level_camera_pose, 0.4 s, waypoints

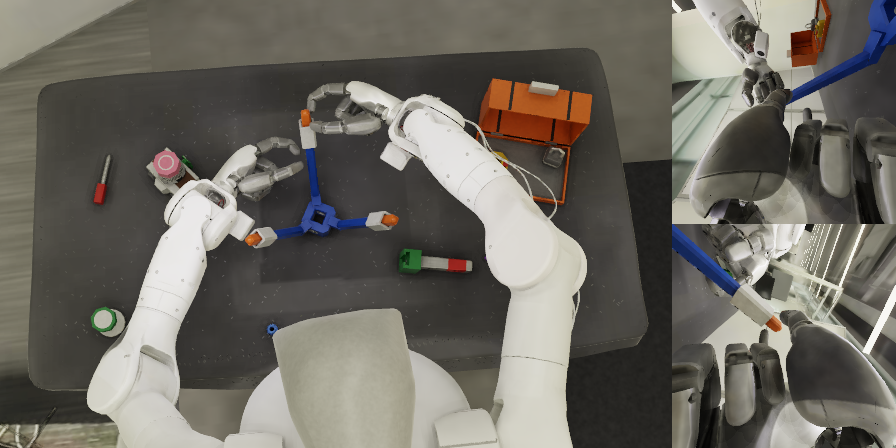R -41 1330 528, -92 25 -29, 15 -44 -89, 31, tips -49 -77 196, -45 -114 195, -23 -77 97, -4 -81 91, 15 -88 82. L -74 1417 480, 99 11 11, -15 58 80, 33, tips -46 76 198, -43 118 197, -21 75 100, -1 76 94, 18 83 84. Camera 1538, 0 97 24, 100 0 0
R490832382408525471515456411031t500500500i500500500m500500500r500500500l500500500 L481854370599511511485558580033t500500500i500500500m500500500r500500500l500500500

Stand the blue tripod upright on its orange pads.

R495831384407525472515457411045t499503501i499496501 L478857368599508511487564576036
